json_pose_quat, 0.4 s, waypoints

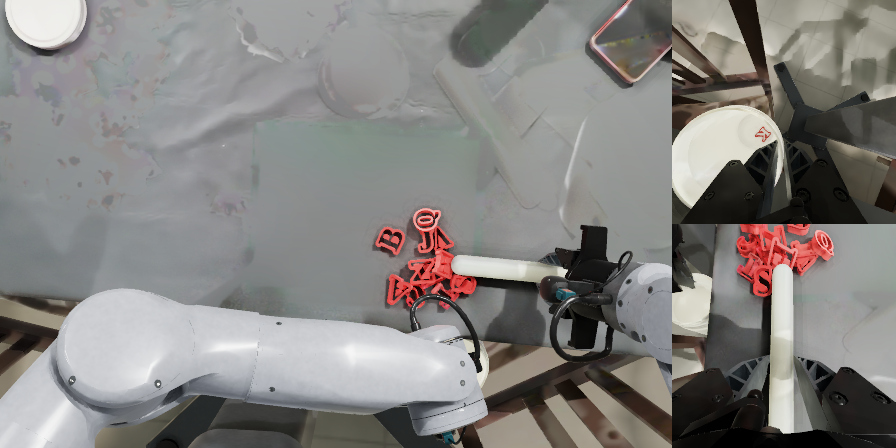R 241 -358 25, 1 32 -95, 100 -4 0, 26. L 80 -216 -42, -30 -6 -95, -34 94 5, 5. Camera 366 -124 819, -9 4 -99, 4 -100 -5
{"right": {"position": [0.241, -0.358, 0.025], "rotation": [0.113, -0.711, -0.684, -0.116], "gripper": 0.026}, "left": {"position": [0.080, -0.216, -0.042], "rotation": [0.155, 0.176, -0.972, 0.000], "gripper": 0.005}}

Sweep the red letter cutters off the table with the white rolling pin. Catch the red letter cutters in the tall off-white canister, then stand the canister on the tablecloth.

{"right": {"position": [0.220, -0.357, 0.025], "rotation": [0.114, -0.713, -0.682, -0.117], "gripper": 0.000}, "left": {"position": [0.080, -0.216, -0.041], "rotation": [0.156, 0.176, -0.972, 0.000], "gripper": 0.000}}
